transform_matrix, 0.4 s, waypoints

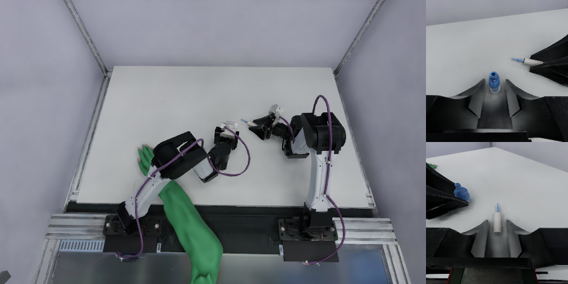R 434 -144 16, 49 87 -5, 87 -49 -2, 40. L 396 -33 29, 98 -20 -5, -20 -98 -4, 43. Camera -176 12 933, 49 2 -87, 2 -100 -1
right matrix: 0.039 0.870 0.492 0.434 0.036 -0.493 0.869 -0.144 0.999 -0.016 -0.050 0.016; gripper: 0.040
left matrix: 0.043 -0.204 0.978 0.396 -0.053 -0.978 -0.202 -0.033 0.998 -0.043 -0.052 0.029; gripper: 0.043

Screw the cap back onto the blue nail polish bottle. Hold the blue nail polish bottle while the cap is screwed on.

right matrix: 0.039 0.871 0.490 0.433 0.039 -0.491 0.870 -0.145 0.998 -0.015 -0.053 0.015
left matrix: 0.027 -0.203 0.979 0.398 -0.032 -0.979 -0.202 -0.031 0.999 -0.025 -0.033 0.030; gripper: 0.044
